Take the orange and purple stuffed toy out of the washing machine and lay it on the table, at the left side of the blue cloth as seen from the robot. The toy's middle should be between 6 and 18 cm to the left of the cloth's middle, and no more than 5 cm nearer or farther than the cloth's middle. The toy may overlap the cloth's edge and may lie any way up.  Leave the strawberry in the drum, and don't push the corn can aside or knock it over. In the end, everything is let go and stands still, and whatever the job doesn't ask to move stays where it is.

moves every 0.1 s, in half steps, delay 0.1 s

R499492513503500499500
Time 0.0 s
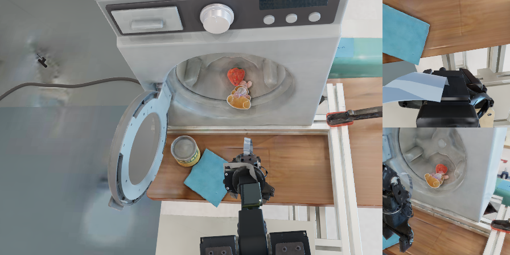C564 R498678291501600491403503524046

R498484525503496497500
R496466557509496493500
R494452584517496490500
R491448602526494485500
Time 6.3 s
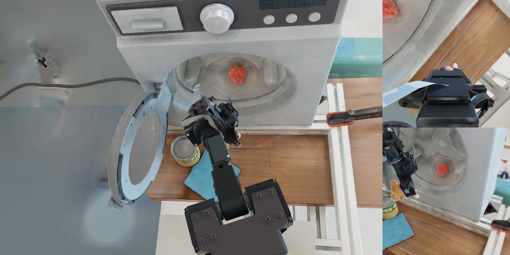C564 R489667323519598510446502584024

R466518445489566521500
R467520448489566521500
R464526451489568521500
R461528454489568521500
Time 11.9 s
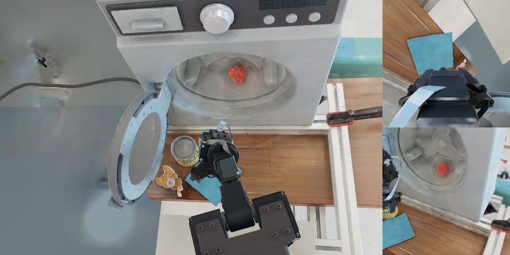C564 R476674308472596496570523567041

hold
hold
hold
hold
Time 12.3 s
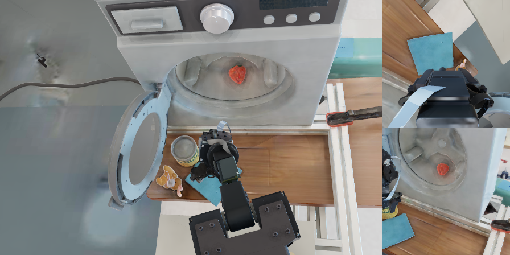C564 R476674308472596496570523567041

hold
hold
hold
hold
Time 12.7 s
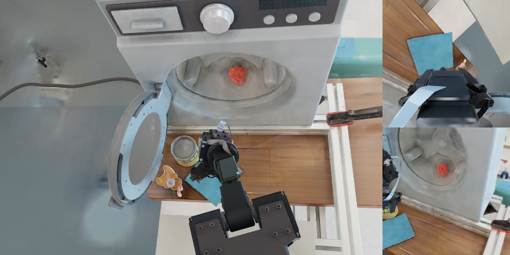C564 R476674308472596496570523567041

done
